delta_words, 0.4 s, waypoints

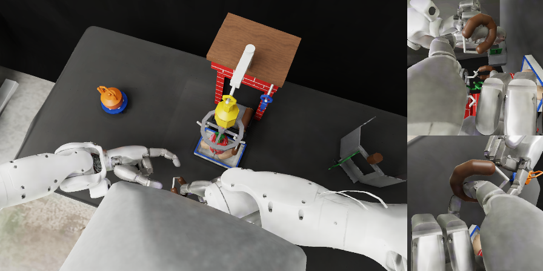R -47 741 96, -85 52 -6, -52 -85 4, 13, tips -42 -88 192, -41 -106 192, -22 -77 96, -3 -81 91, 17 -87 82. L -97 718 129, 82 8 -57, 42 60 68, 78, tips -53 60 198, -54 151 197, -17 82 97, 2 84 90, 22 86 82. Camera 875, 0 95 32, 100 0 0

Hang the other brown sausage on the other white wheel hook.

R left 10 up 2 away 6 tipnear 1 cw 3 close 13t500500500m500500500l500500500 L left 13 up 2 near 2 tipaway 10 cw 2 tipleft 3 open 3t500500500i500499500
